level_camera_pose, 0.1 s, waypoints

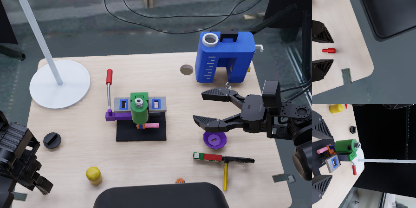R 117 720 446, -87 34 34, 37 0 93, 73. L -323 854 269, 0 100 1, -95 0 30, 34. Camera 906, 0 84 54, 100 0 0
R529680362413534534537500593073 L419713317500600501405500530034

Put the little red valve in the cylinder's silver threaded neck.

R530680362412534534537501593074 L420719317500600501404499529035
